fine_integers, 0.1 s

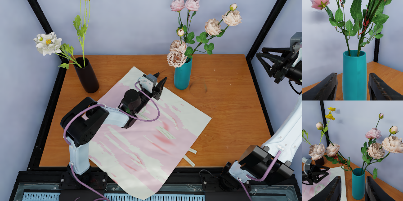R 291 -336 494, 73 68 -9, 68 -73 -1, 26. L 400 -28 237, 76 -63 18, -64 -77 0, 35. Camera -173 -5 959, 53 2 -85, 2 -100 -2
29078,-33582,49382,-18719,-7236,-17061,2582,40009,-2785,23691,16339,-5873,19529,3453

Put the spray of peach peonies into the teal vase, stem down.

29065,-33555,49390,-18711,-7221,-17046,2562,38925,-1672,24854,15998,-5655,19840,3472
